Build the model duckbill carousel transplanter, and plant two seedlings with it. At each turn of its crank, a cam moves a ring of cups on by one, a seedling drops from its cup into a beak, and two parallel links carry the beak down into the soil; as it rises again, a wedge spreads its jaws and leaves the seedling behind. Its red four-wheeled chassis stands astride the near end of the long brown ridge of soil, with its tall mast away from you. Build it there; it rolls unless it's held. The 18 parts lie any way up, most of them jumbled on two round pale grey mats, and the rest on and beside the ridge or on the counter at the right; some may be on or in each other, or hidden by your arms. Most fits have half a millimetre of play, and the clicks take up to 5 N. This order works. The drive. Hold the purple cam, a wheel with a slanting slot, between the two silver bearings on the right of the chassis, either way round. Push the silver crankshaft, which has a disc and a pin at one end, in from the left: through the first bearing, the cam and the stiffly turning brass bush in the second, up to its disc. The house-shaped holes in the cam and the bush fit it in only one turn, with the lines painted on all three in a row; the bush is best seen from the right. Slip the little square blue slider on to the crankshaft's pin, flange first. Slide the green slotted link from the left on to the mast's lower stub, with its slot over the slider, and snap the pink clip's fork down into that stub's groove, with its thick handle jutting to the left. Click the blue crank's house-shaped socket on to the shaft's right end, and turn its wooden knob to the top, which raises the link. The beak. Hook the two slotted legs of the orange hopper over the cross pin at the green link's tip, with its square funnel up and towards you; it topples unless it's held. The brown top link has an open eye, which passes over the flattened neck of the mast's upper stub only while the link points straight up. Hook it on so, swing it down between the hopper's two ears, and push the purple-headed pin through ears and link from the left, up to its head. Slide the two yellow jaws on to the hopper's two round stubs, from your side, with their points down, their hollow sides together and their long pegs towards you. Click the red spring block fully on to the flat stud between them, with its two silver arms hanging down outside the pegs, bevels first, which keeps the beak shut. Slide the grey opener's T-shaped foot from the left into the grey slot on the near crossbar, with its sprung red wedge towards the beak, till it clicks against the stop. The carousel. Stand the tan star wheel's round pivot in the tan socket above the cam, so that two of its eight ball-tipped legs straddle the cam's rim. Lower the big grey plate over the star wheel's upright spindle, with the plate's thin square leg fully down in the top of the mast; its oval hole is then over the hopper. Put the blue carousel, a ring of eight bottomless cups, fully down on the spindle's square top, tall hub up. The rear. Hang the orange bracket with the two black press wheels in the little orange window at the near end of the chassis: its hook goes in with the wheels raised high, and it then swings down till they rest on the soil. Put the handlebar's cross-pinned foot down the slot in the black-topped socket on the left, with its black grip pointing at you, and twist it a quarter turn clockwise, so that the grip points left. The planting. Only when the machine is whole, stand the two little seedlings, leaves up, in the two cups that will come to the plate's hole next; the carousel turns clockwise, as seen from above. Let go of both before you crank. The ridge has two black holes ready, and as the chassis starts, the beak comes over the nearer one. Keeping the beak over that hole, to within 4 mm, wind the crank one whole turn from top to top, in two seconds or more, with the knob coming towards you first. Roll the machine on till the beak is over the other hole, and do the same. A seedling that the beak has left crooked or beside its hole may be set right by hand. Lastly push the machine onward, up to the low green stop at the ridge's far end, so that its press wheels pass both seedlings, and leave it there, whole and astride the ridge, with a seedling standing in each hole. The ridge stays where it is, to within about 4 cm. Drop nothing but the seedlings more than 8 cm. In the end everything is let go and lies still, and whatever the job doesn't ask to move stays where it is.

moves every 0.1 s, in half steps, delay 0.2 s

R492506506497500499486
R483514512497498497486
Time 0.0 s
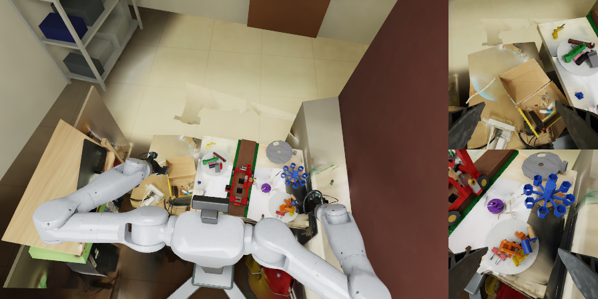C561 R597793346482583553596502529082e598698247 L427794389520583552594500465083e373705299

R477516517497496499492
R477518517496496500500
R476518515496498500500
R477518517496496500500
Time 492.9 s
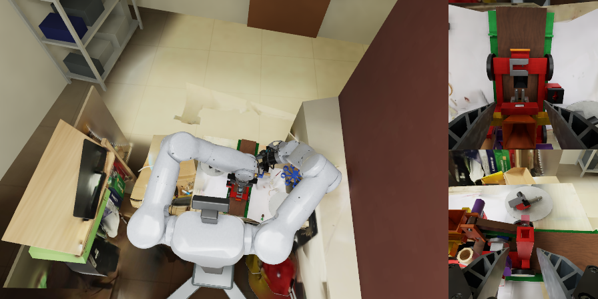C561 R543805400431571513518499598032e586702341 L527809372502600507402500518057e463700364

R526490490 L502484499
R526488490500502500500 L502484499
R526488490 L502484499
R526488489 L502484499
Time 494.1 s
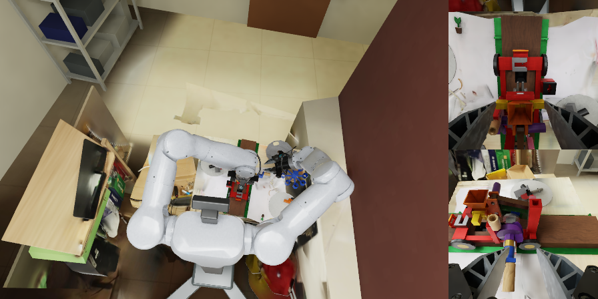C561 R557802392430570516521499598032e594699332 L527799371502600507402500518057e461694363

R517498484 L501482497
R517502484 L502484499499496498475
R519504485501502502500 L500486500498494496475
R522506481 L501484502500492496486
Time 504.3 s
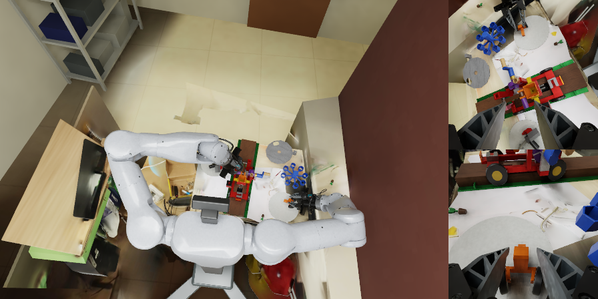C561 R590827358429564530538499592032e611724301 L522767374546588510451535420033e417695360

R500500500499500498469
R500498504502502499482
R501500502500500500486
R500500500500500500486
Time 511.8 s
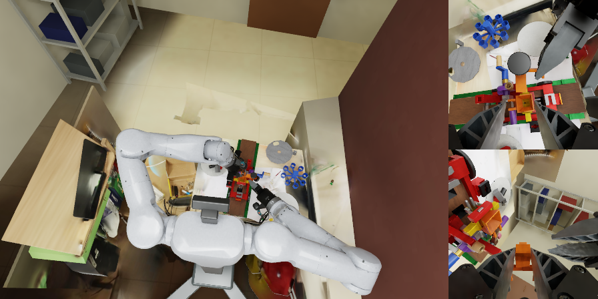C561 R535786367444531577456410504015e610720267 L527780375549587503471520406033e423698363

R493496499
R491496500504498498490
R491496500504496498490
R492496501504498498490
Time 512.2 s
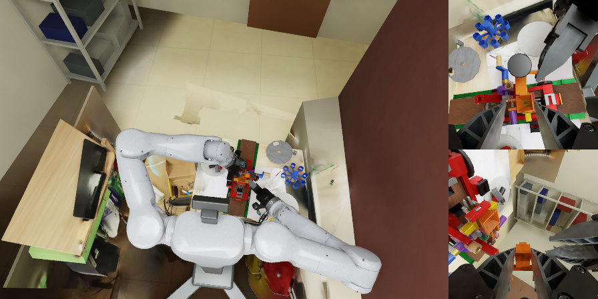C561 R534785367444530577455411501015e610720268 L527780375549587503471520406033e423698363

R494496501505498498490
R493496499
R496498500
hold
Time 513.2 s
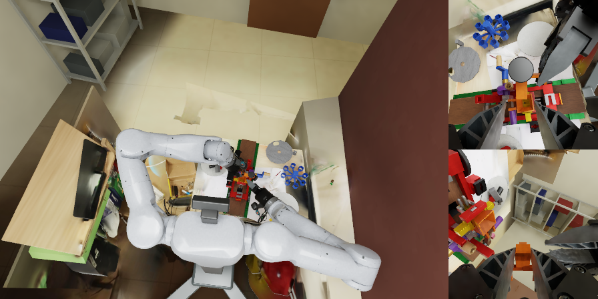C561 R533785368443528577453412498015e611720270 L527780375549587504471520406033e423699363

L505514502
L507512501
L504512500498500501500
L504512500
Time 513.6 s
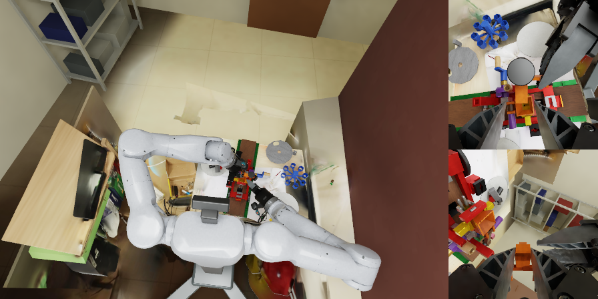C561 R533784368443528577453412498015e611720270 L528783375549587503471519406033e424700364

L504510500
L504510498498500501500
L503508501
L503508501
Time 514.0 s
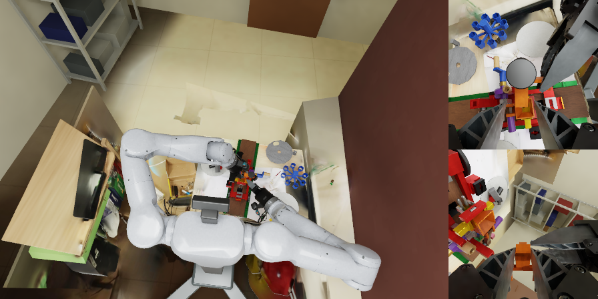C561 R533784368443528577453412498015e611720270 L529785375549587502471518406033e426701364

L502508499
L502508499
L504508500
L504508500
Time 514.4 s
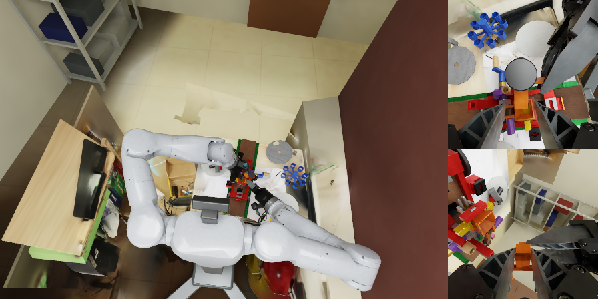C561 R533784368443528577453412498015e611720270 L530786375549587501471518406033e427702365

L504510500
L503510501
L503510501
L503506501
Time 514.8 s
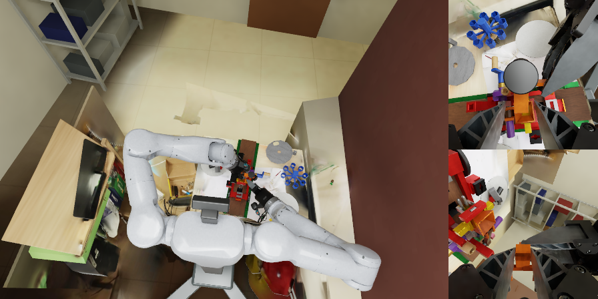C561 R533784368443528577453412498015e611720270 L531787375549587501471518406033e428703365

hold
hold
L498502501498500501467
L498502501498500501467
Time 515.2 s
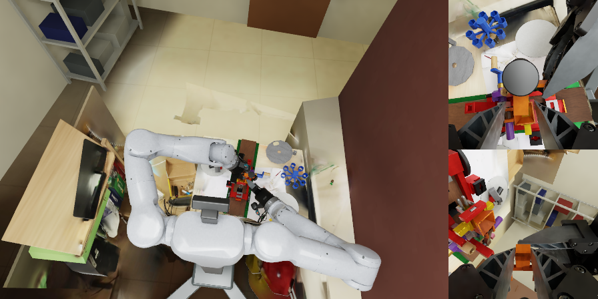C561 R533784368443528577453412498015e611720270 L531788374549587501471518406033e428703365

L500500500500500500482
L501500502500500500485
L501500502500500500485
L501500502500500500485
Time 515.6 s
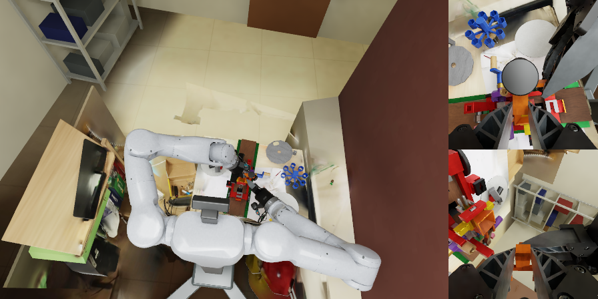C561 R533784368443528577453412498015e611720270 L531788374549587501471517406016e428703365

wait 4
R500500500500500500514
R500500500500500500512
R500500500500500500509
R500500500 L498500496
L498500496
hold
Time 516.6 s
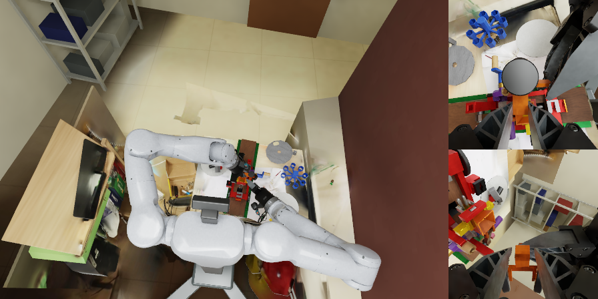C561 R533784368443528577453412498026e611720270 L531788375549587501471517406016e429703365

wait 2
R504498494
R508496490
R514496487
R514496487
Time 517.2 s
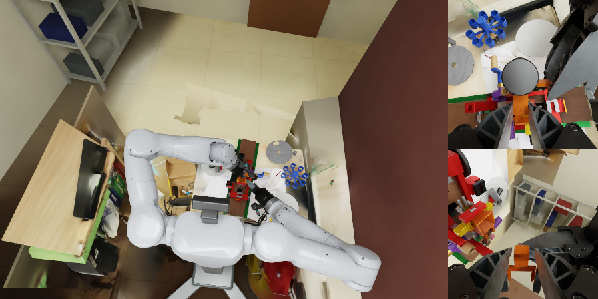C561 R533784367443528577453412497026e610720269 L531788375549587501471517406016e428703365

R511498491
R507498492
R507496492
R507496492
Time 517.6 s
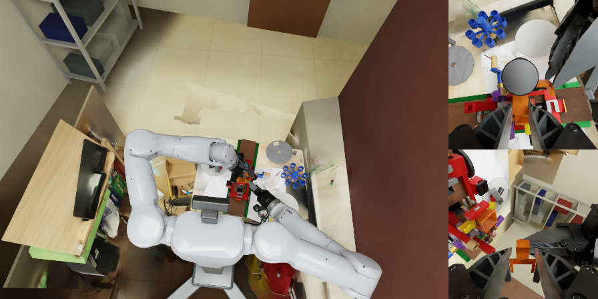C561 R535783365443528577453412497026e609720263 L531788375549587501471517406016e428703365

R507498492
R507498492
R507498492
R506498493
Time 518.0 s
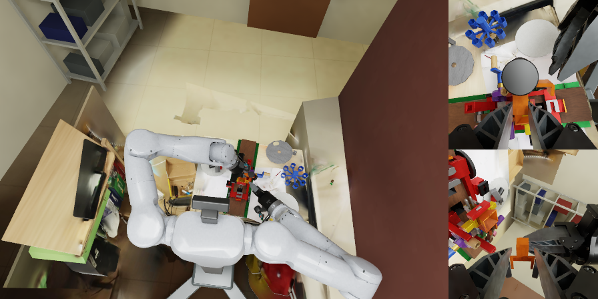C561 R536783363443528577453412497026e608719260 L531788375549587501471517406016e428703365

R504498494
R505498496
R505498496
R505500496
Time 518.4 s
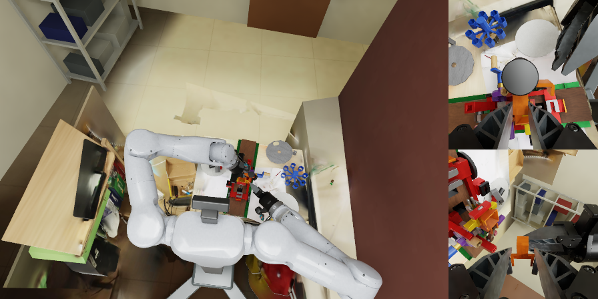C561 R536782362443528577453412498026e607719258 L531788375549587501471517406016e428703365

R504500494
R506498493
R506498495
R505498496
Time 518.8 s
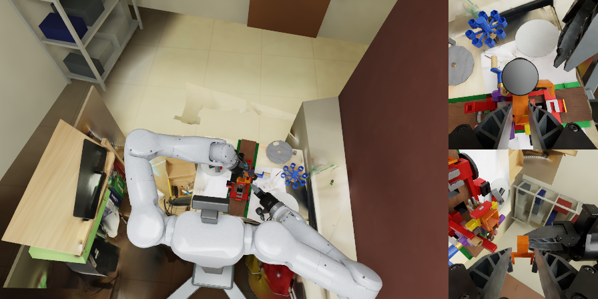C561 R537782361443528577453412497026e606719256 L531788375549587501471517406016e428703365

R505500496
R504498494
R505500496
hold
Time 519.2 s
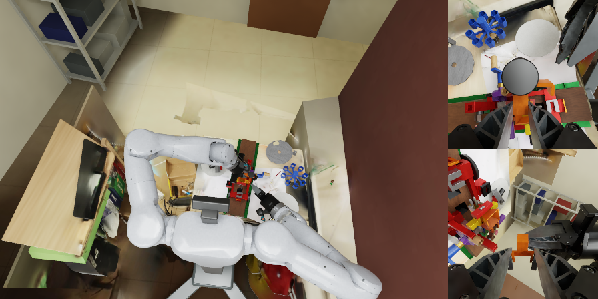C561 R538782360443528577453412497026e605718255 L531788375549587501471517406016e428703365

hold
hold
hold
R511504506496502495517
R520510511490504493517
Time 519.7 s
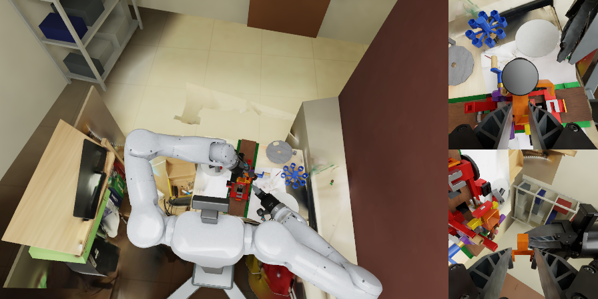C561 R538782360443528577453412498026e605718254 L531788375549587501471517406016e428703365

R524508514490506492509
R515504509495502494500
R515502509496502495500 L499502498504502498490
R523508512490504493500 L499504498505504496490
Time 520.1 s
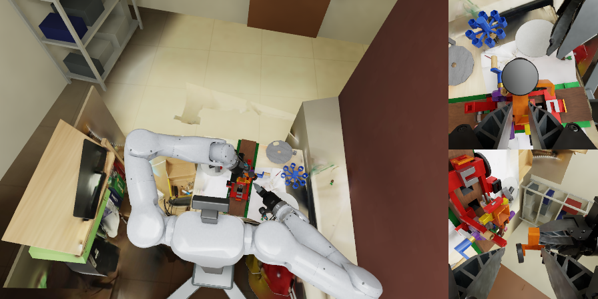C561 R542783362446535577449414504042e604718253 L531788375549587501471517406016e428703365

R526510515490506492500 L498504496505504496490
R527508516491506491500 L499506498506504495490
R524508514490504492500 L500506496506504495490
R524508514490504492500 L498508495508506494490
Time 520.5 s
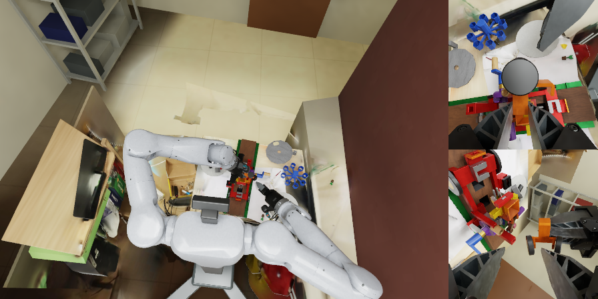C561 R546785364451543576445417511042e604718253 L531788375551586503469521407016e427703365

R524508515491504491500 L499508492510508493490
R524508515491504491500 L496510491510508493490
R524508515490504492500 L498510490510508493490
R523506516490504493500 L498510490510506493490
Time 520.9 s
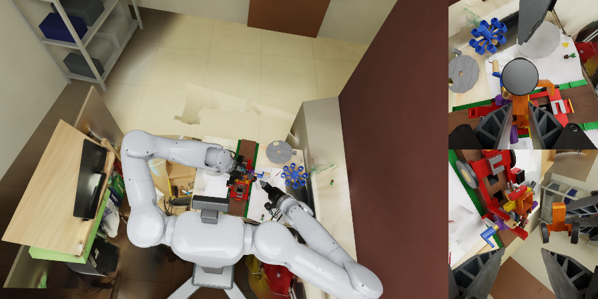C561 R551788366456552574440422519042e605718255 L531790374555583506466529410016e425704365

R523506516492502493500 L498510490510508493490
R524508515491502491500 L497510488509508491490
R524508515489504490500 L496510491509508491490
R523508516490504492500 L497510488510508493490
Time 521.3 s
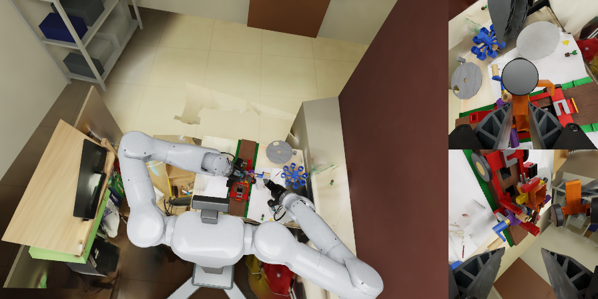C561 R556790368461559570437427526042e606718257 L531791372560580509463537415016e422706364

R523506516492504493500 L499508492510508493490
R524508515491504491500 L498508490509508491490
R524508515490504492500 L496510491512508492490
R523508516490504492500 L497512488510508493490
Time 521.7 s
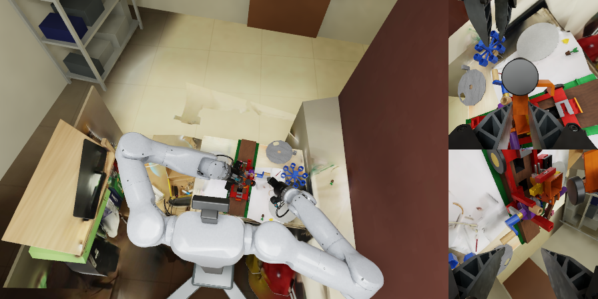C561 R561792371468567567433434534042e608719261 L531792371565575511460546421016e420707364

R523508516491502491500 L499510487509508491490
R522506514491502491500 L498508490509508491490
R524506515490504492500 L497510488510508493490
R523506516490504492500 L498510490510508493490
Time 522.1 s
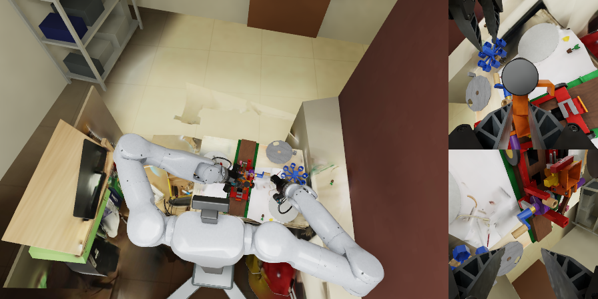C561 R566794373474574562430441541042e610719266 L530794370570570514459555427016e418709363

R523508518490504492500 L497510488509508491490
R523508516490504492500 L498510490509508491490
R523508516491502491500 L497510488508508494490
R521506517491502491500 L498508490510506493490
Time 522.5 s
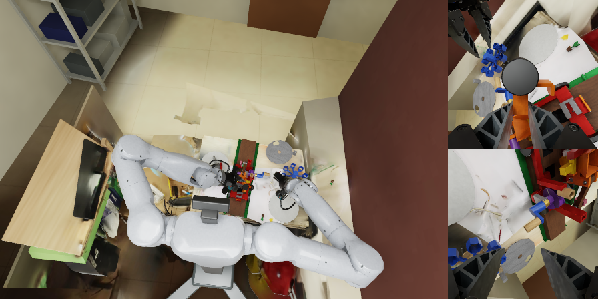C561 R571796375480580557429448547042e611718271 L530795368574566515458562434016e417710363

R522508514490504492500 L498508490511508491490
R523508516490504492500 L497510488509508491490
R523508516490504492500 L496510491510508493490
R523506516490502492500 L498510490510508493490
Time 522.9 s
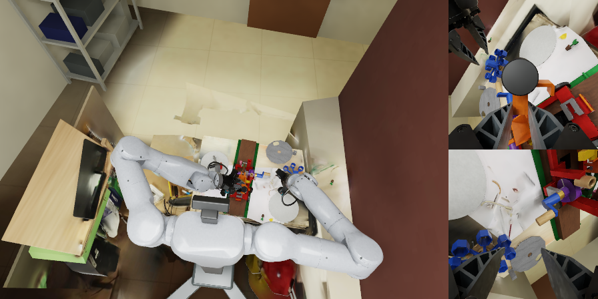C561 R577799378487585550427458554042e612718278 L530797367579560515458570442016e416712362

R523506516490502492500 L498510490509506491490
R523506516491504491500 L498510490509508491490
R523508516491504491500 L496510491510508493490
R523508516490504492500 L498510495510506493490
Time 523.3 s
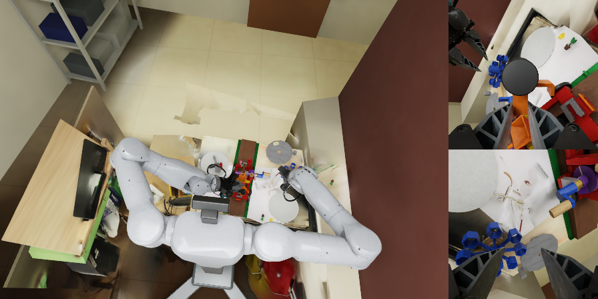C561 R582801380494590544426467558042e613717284 L529798365583554515459577450016e415714362

R523506516490504492500 L497510493510506493490
R521506517490504492500 L499510492510508493490
R523508516490504492500 L498510490509508491490
R523508518491502491500 L498510490509508491490e497520497
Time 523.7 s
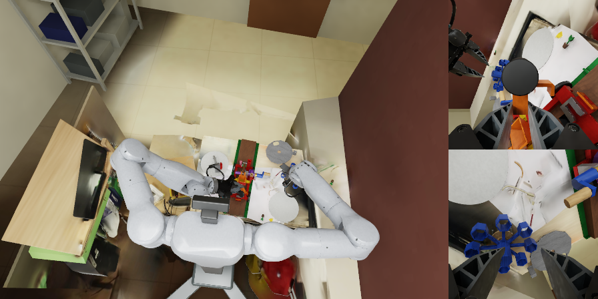C561 R587803382501593537426476563042e613717291 L529800363586548515461582459016e415716362

R523508516490504492500 L498512490510508493490
R521508513490504492500 L498510495510508493490
R522510514490502492500 L499510492510508493490
R523512512487504490500 L498510490509508491490
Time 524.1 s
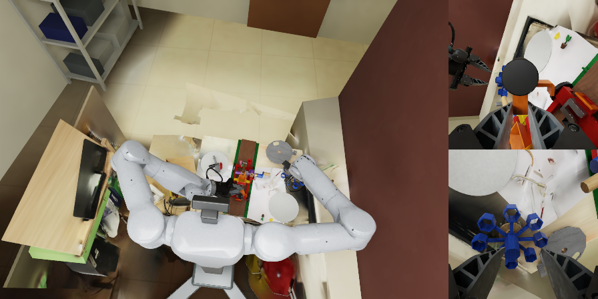C561 R592804385508595530427485567042e612716298 L529801362590542513463587468016e415719362

R523512512487504490500 L499510487509508491490
R521512513490504492500 L498510490510508493490
R523512512490504492500 L500508489510508493490
R511508506493502494500 L498514486517514488490
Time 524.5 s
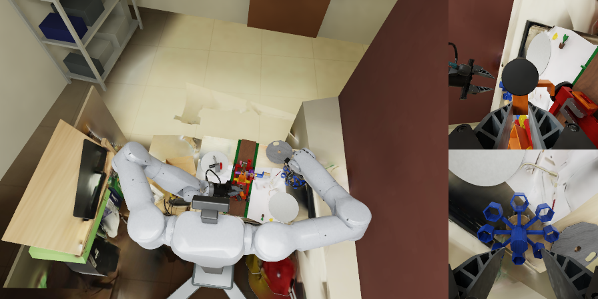C561 R597806388515596522429495570042e610715306 L528803360593536511467591477016e415722362

L497520479525518482490
L493526479525518482490
L494526476525520482490
L495524480525520482490
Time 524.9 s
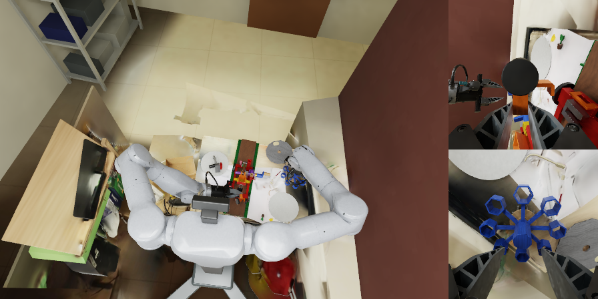C561 R599807389518597519429499571042e609715309 L528805358597525505475597494016e417727362

L495524480524518485490
L498516486516512491490
L498514486513510490490
L500512485516512486490
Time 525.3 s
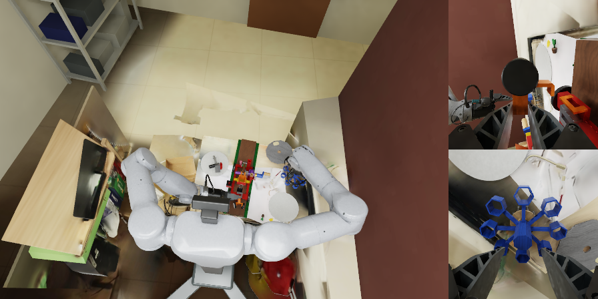C561 R599807389518597518429500571042e609715310 L527809354599513496487598513016e421734362

L497518484517514488490
L498514486517514488490
L500514489515512489490
L500514489514510492490
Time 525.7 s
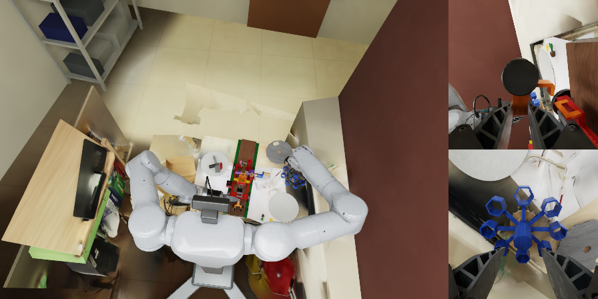C561 R599807389518597518429500571042e609715310 L526811352599506489498597526016e424738361

L500510491510508493490
L501506497505506496490
L501504502
L502500504
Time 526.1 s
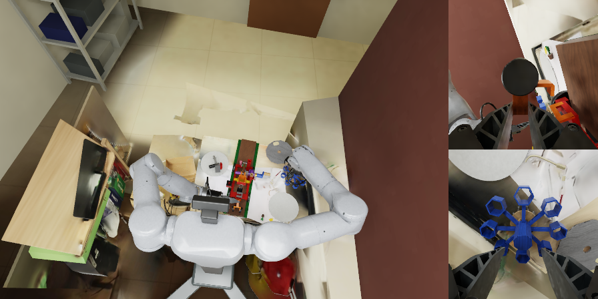C561 R599807389518597518429500571042e609715310 L526813351599501483504594534016e426742361

L503500503501502497490
L506498504
L505500502
L503498503
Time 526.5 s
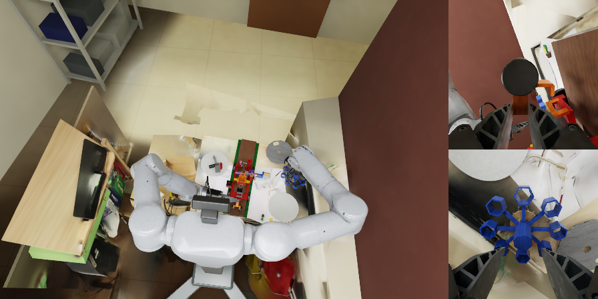C561 R599807389518597518429500571042e609715310 L526814353598501482505594535016e427742361

L503498501
L503498503501502497490
L505498502
L505500502
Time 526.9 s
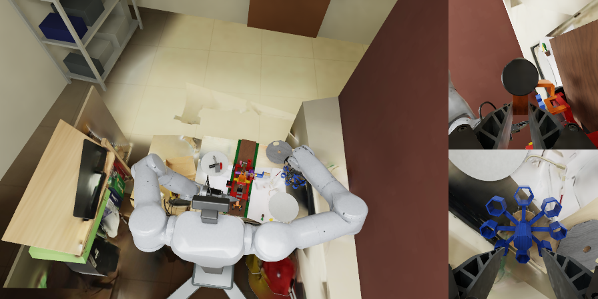C561 R599807389518597518429500571042e609715310 L526814354598501482506594535016e428743361

L504498500
L503498501502502499490
L503498503
L503498503
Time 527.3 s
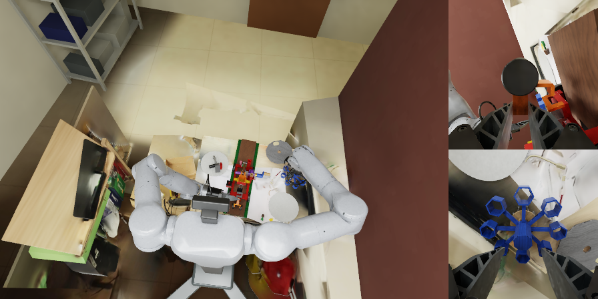C561 R599807389518597518429500571042e609715310 L526814355598501482506593535016e428743361

L503498503
L504496500
L504496498
L503498497
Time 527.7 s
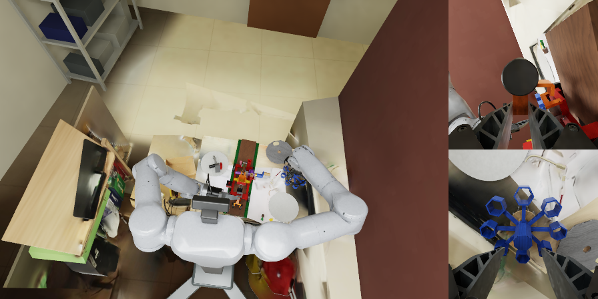C561 R599807389518597518429500571042e609715310 L526815356598501481506593536016e429743361

L503498497
L503496497
L501498497
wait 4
L501500502
L501500506
L501500508
L501500508
L501498506
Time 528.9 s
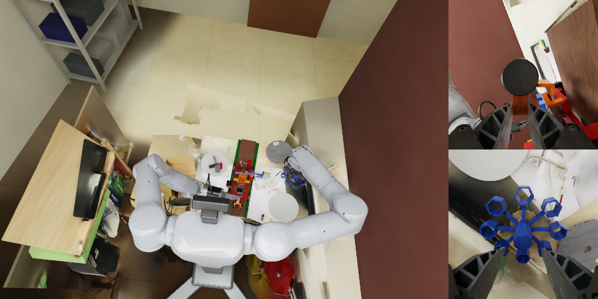C561 R599807389518597518429500571042e609715310 L527814356598500481507593536016e429743361

L501498506
L501498508
L501498508
L501498506
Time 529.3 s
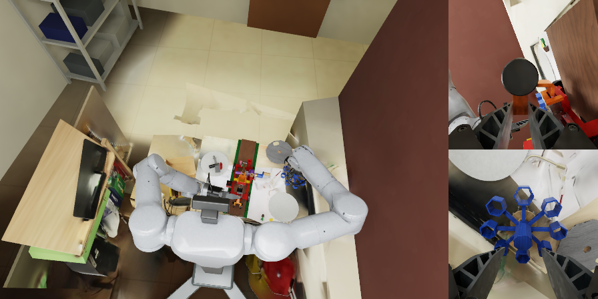C561 R599807389518597518429500571042e609715310 L527814357598500481507593535016e429743361

L500500504
L500500504
hold
hold
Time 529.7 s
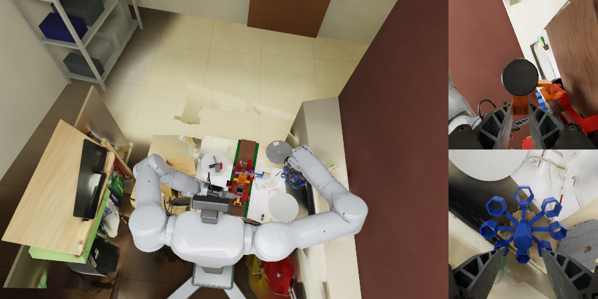C561 R599807389518597518429500571042e609715310 L527814357598500481507593536016e429743361

hold
L502498504
L501498506501500497490
L501496506
L502500504
L500498500506500499490
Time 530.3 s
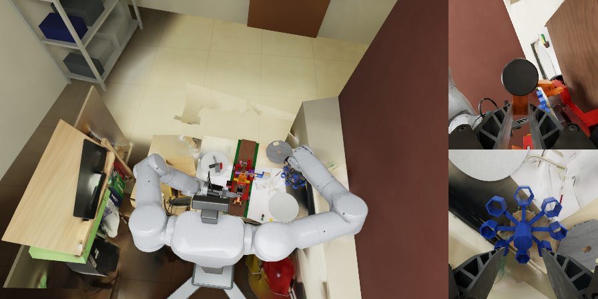C561 R599807389518597518429500571042e609715310 L527814359598499481508593536016e430743361

L499496498514500498490
L499496494521500497490
L499498492523500496490
L497498493521500497490
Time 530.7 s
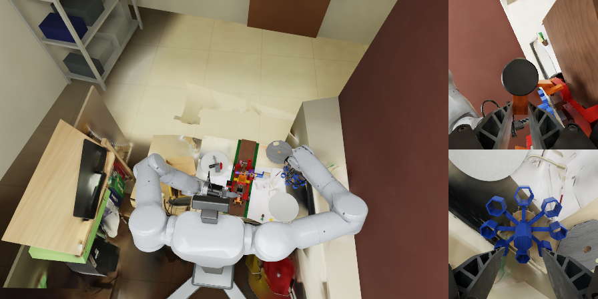C561 R599807389518597518429500571042e609715310 L527813358598500480509590543016e430743361

L496498495513500499490
L496498495514500498490
L497498493521500497490
L496500491521500497490
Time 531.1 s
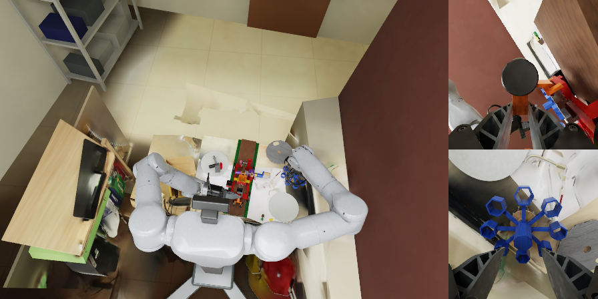C561 R599807389518597518429500571042e609715310 L527813357598501480510583555016e430742362

L497500493514500498490
L497500493514502498490
L496500491520502495490
L498500490522500495490
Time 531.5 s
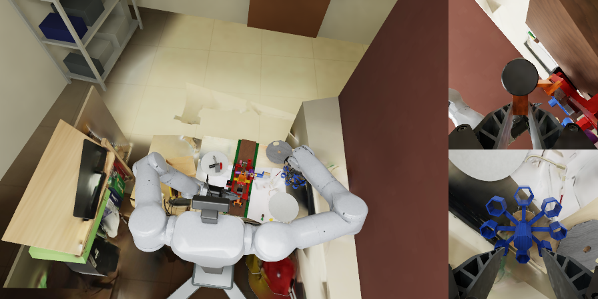C561 R599807389518597518429500571042e609715310 L527812356598501480512575565016e430741362

L499502492514500498490
L499502492514500498490
L498502490520500495490
L498502490521500497490
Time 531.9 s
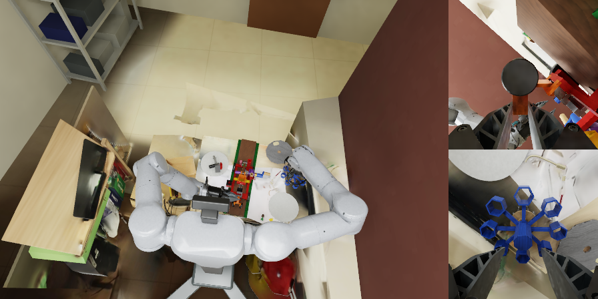C561 R599807389518597518429500571042e609715310 L526812355598501480514566574016e430741362

L499502492514500498490
L499502492514502498490e489508494
L498504490520502495490e484510494
L497502493520498495490
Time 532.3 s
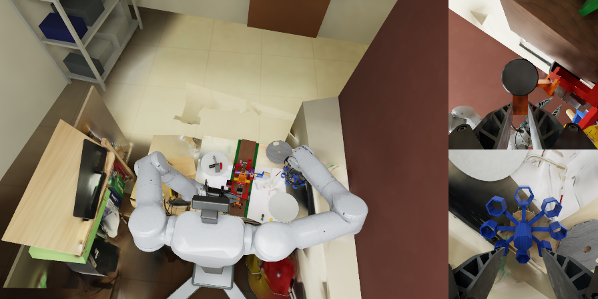C561 R599807389518597518429500571042e609715310 L526813353598502480516554583016e431740363

L498502495514498498490
L497504493514500498490e486510493
L497504493520500495490e483514490
L496504495519498494490
